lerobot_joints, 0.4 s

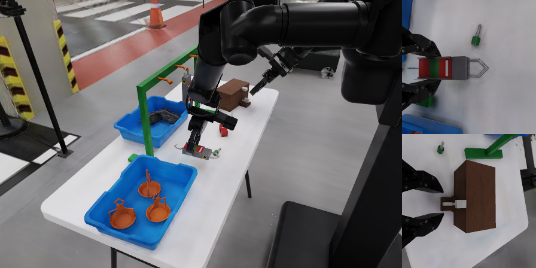R joints 24 -52 -1 -122 -83 36 -48, 373 -361 97, 56 -13 -82, -23 -97 0, 43. L joints -96 25 -139 -84 -23 -10 -34, 487 149 57, 22 -2 -97, -7 100 -3, 44. Camera 114 933 721, 32 -76 -57, -92 -39 0
{"right_j1.pos": 23.9, "right_j2.pos": -52.2, "right_j3.pos": -0.9, "right_j4.pos": -122.4, "right_j5.pos": -83.3, "right_j6.pos": 35.6, "right_j7.pos": -48.4, "right_grip.pos": 41, "left_j1.pos": -95.5, "left_j2.pos": 25.0, "left_j3.pos": -138.7, "left_j4.pos": -84.2, "left_j5.pos": -23.2, "left_j6.pos": -9.9, "left_j7.pos": -34.4, "left_grip.pos": 42}

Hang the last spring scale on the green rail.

{"right_j1.pos": 23.9, "right_j2.pos": -52.2, "right_j3.pos": -0.9, "right_j4.pos": -122.4, "right_j5.pos": -83.3, "right_j6.pos": 35.6, "right_j7.pos": -48.4, "right_grip.pos": 40, "left_j1.pos": -93.4, "left_j2.pos": 34.5, "left_j3.pos": -133.4, "left_j4.pos": -101.3, "left_j5.pos": -22.1, "left_j6.pos": 15.0, "left_j7.pos": -40.4, "left_grip.pos": 28}
